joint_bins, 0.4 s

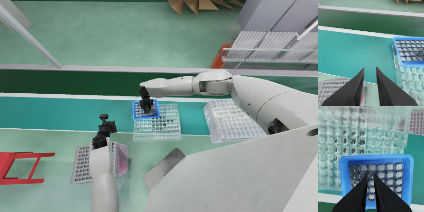R joints -46 -34 77 69 20 27 70, 527 -140 88, -28 19 -94, 53 85 1, 14. L joints 1 19 -20 -90 8 34 15, 592 118 143, 65 -39 -65, -52 -86 0, 29. Torso joints -158. Base. Head -38 63. Camera 185 10 900, 35 -27 -90, -62 -78 -1

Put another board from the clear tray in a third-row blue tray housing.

139 105 128 160 128 115 125 40 128 128 128 128 128 128 128 85 128 128 128 128 128 128
